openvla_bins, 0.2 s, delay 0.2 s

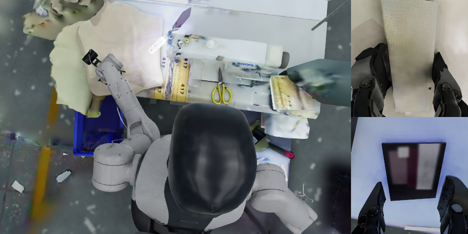R 528 428 1471, -1 8 100, -35 -93 8, 73. L -341 -243 1245, -27 -16 95, 64 -77 5, 52. Camera 1516, -1 -8 -100

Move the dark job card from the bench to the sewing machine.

128 128 129 128 128 128 153 128 128 128 128 128 128 25
